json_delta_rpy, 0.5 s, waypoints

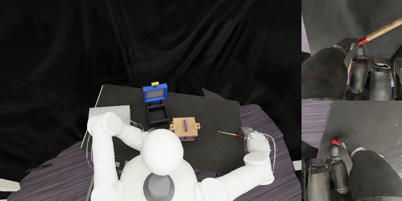R 401 -633 12, 0 0 -100, -91 41 0, 11, tips -38 -89 198, -37 -107 197, -23 -72 106, -6 -78 95, 15 -80 89. L 332 2 55, 0 0 -100, 83 -56 0, 4, tips -39 92 193, -38 105 194, -18 76 104, 0 81 93, 21 83 87. Camera 10 32 1243, 48 1 -88, 2 -100 0

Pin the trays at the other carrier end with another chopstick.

{"right": {"position": {"x": -0.3, "y": 0.3, "z": -2.7}, "grip": 0.12}, "left": {"position": {"x": 0.1, "y": 0.1, "z": 0.0}, "rotation": {"roll": 0.0, "pitch": 0.1, "yaw": 0.0}, "grip": 0.00, "ring": {"ring_x": 0.0, "ring_y": 0.0, "ring_z": 0.1}, "little": {"little_x": 0.0, "little_y": -0.1, "little_z": 0.1}}}
